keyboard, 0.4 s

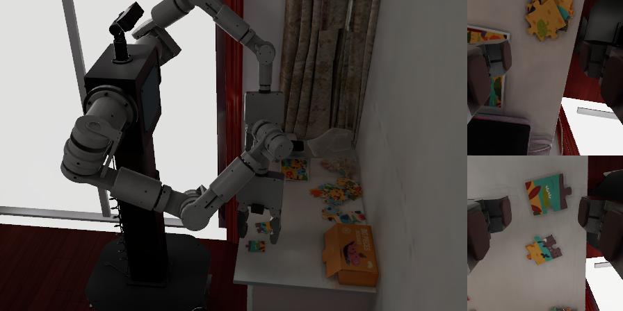R 87 1242 1319, 0 100 4, -96 -1 30, 98. L 120 1201 1729, 0 97 -22, -100 0 -3, 101. Camera 1284, 0 56 83, 100 0 0

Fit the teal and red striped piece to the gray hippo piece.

R> a4 f11 s6 k2 e3 j1 z3 L> x1
